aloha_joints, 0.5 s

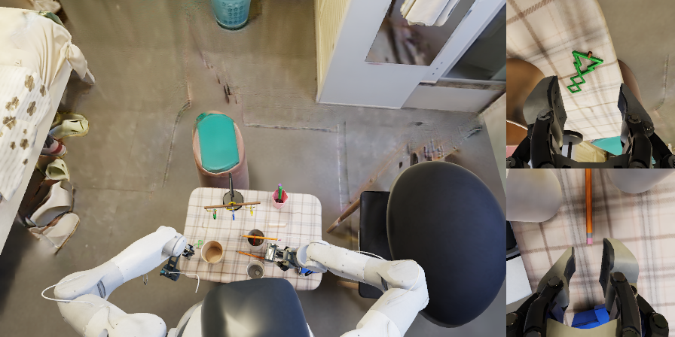R joints -19 -44 -36 -96 -32 -12 16, 314 -97 55, 6 55 -84, 98 -18 -5, 25. L joints 59 -37 -18 -96 -156 -20 54, 321 284 62, 7 -3 -100, 33 94 -1, 57. Camera 77 6 1433, 42 2 -91, 7 -100 2
[1.036, -0.645, -0.311, -1.674, -2.724, -0.346, 0.949, 0.45, -0.335, -0.766, -0.627, -1.676, -0.567, -0.202, 0.273, 0.20]

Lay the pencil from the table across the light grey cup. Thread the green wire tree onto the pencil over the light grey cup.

[1.046, -0.677, -0.303, -1.628, -2.714, -0.335, 0.927, 0.46, -0.352, -0.823, -0.625, -1.651, -0.552, -0.169, 0.330, 0.20]
